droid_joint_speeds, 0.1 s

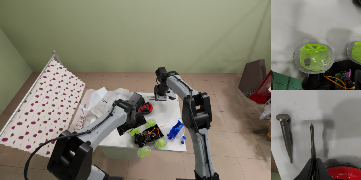R joints 17 136 119 -62 -8 104, 480 -61 49, 15 19 -97, -99 -5 -16, 6. L joints -30 84 61 -55 -2 -55, 256 91 98, 19 -7 -98, 42 -89 15, 97. Camera -84 54 788, 65 3 -76, 3 -100 -1

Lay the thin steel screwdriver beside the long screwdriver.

[0.01, 0.05, -0.07, 0.14, 0.03, 0.00, 1.00, 0.00, 0.00, 0.00, 0.00, 0.00, 0.00, 0.00]
